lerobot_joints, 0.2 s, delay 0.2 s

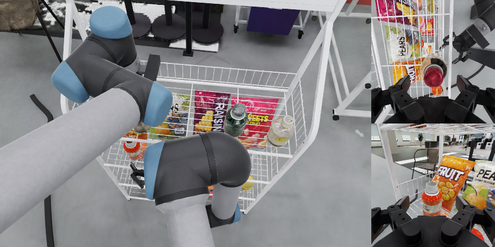R joints -159 -10 109 -263 -67 -7, 482 178 141, 69 68 -26, 71 -71 0, 85. L joints -201 -77 106 -119 -90 69, 550 178 404, 0 -1 -100, -100 0 0, 85. Camera 145 -27 1071, 47 7 -88, 14 -99 -1
{"right_j1.pos": -159.3, "right_j2.pos": -9.5, "right_j3.pos": 108.7, "right_j4.pos": -263.0, "right_j5.pos": -66.7, "right_j6.pos": -6.7, "right_grip.pos": 100, "left_j1.pos": -201.3, "left_j2.pos": -77.3, "left_j3.pos": 106.0, "left_j4.pos": -119.1, "left_j5.pos": -90.3, "left_j6.pos": 69.0, "left_grip.pos": 100}

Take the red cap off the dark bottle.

{"right_j1.pos": -162.0, "right_j2.pos": -12.4, "right_j3.pos": 115.2, "right_j4.pos": -266.3, "right_j5.pos": -63.5, "right_j6.pos": -7.7, "right_grip.pos": 100, "left_j1.pos": -201.5, "left_j2.pos": -76.7, "left_j3.pos": 106.4, "left_j4.pos": -119.6, "left_j5.pos": -89.9, "left_j6.pos": 68.4, "left_grip.pos": 42}
